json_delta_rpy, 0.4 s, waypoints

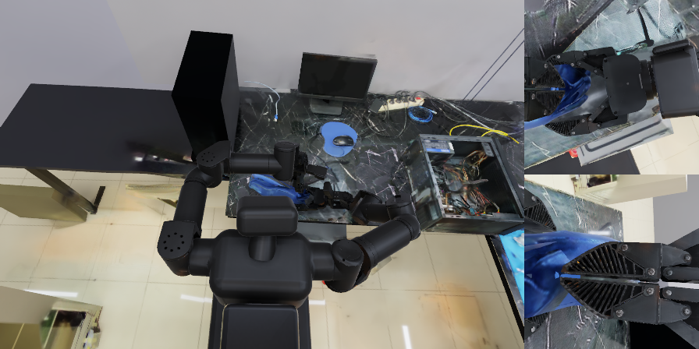R 392 -129 26, 15 92 -35, 99 -16 0, 74. L 392 -157 98, -9 -23 -97, -94 35 0, 5. Camera -174 -4 1212, 50 2 -87, 6 -100 1

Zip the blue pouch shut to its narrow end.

{"right": {"position": {"x": 0.1, "y": 0.7, "z": 0.8}, "rotation": {"roll": 0.1, "pitch": -0.1, "yaw": 0.0}, "grip": 0.67}, "left": {"position": {"x": -1.7, "y": -4.8, "z": 2.2}, "rotation": {"roll": -0.4, "pitch": 0.0, "yaw": -0.2}, "grip": 0.00}}
